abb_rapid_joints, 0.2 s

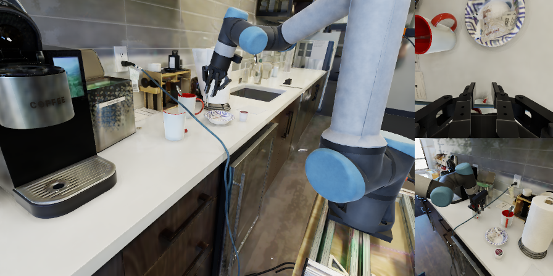R joints -211 -82 108 -132 -83 61, 579 -160 178, 31 -4 -95, -95 2 -31, 24. Camera 124 636 378, 45 -79 -41, -85 -52 6
MoveAbsJ [-211.4,-82.2,107.8,-132.2,-82.9,61.4], vmax, fine, tool0;
g_MoveTo 24.0;

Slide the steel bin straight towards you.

MoveAbsJ [-210.5,-81.1,105.7,-130.8,-82.9,61.9], vmax, fine, tool0;
g_MoveTo 24.1;
